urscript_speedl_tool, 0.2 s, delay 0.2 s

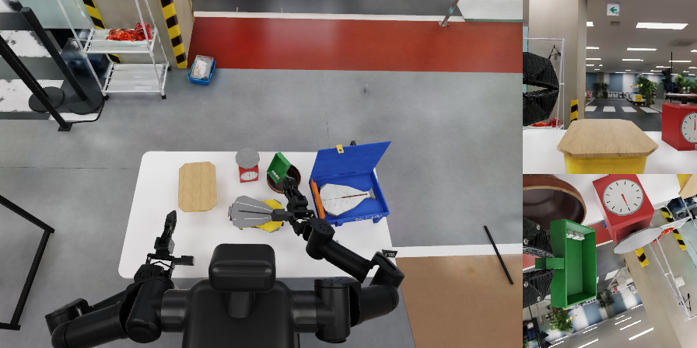R 137 1198 655, -25 19 95, 31 -91 26, 14. L -336 1212 500, 11 0 99, 1 100 -1, 0. Camera 1374, 2 87 49, 100 -2 0

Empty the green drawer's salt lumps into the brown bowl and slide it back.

speedl(in_tool([-0.003, -0.003, 0.017, -0.01, 0.00, -0.12]), a=5) # right
rq_move(255) # right
speedl(in_tool([0.000, 0.000, 0.000, 0.00, 0.00, 0.00]), a=5) # left
rq_move(255) # left
